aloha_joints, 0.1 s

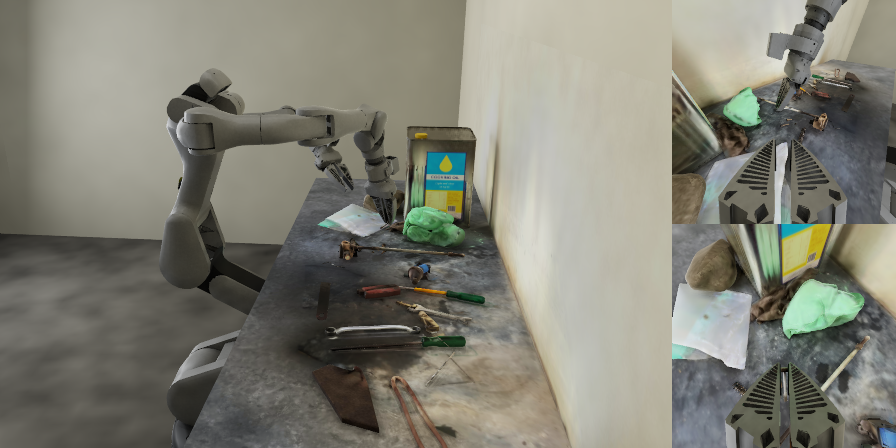R joints 22 6 -96 -60 112 -63 -19, 512 229 104, 19 32 -93, 85 -53 0, 13. L joints 131 48 -63 -121 -40 25 -63, 359 368 172, 56 -59 -58, -73 -69 0, 26. Camera 546 -1764 811, -10 93 -34, 99 11 0
[2.287, 0.833, -1.103, -2.109, -0.705, 0.431, -1.099, 0.22, 0.384, 0.112, -1.677, -1.050, 1.962, -1.093, -0.325, 0.10]

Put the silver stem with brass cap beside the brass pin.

[2.287, 0.833, -1.103, -2.109, -0.705, 0.431, -1.099, 0.22, 0.348, 0.226, -1.735, -0.971, 1.833, -1.044, -0.185, 0.00]
